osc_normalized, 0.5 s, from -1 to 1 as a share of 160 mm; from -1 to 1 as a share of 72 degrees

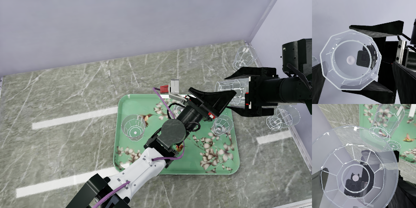R 376 -268 239, 47 23 -85, -88 17 -44, 76. L 368 -244 244, 57 -77 28, -28 14 95, 86. Camera 153 2 743, 41 -9 -91, -20 -98 1

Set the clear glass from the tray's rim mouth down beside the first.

[0.000, 0.000, 0.000, 0.000, 0.000, 0.000, 0.19, 0.027, -0.038, 0.027, -0.007, -0.004, 0.003, -1.00]
